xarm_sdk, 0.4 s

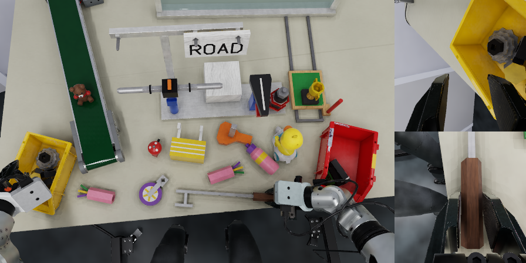R 205 -164 12, 7 70 -71, 100 -9 1, 20. L 262 394 124, 80 7 -60, -57 -24 -78, 36. Camera 138 14 821, 28 0 -96, -2 -100 0
right.set_servo_cartesian([204.7, -164.0, 11.8, 179.4, -44.5, 85.5])
right.set_gripper_position(212)
left.set_servo_cartesian([262.0, 393.8, 124.1, -127.5, -8.9, -78.5])
left.set_gripper_position(376)

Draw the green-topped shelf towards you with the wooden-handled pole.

right.set_servo_cartesian([204.7, -162.0, 11.9, 179.8, -44.8, 85.5])
right.set_gripper_position(108)
left.set_gripper_position(382)
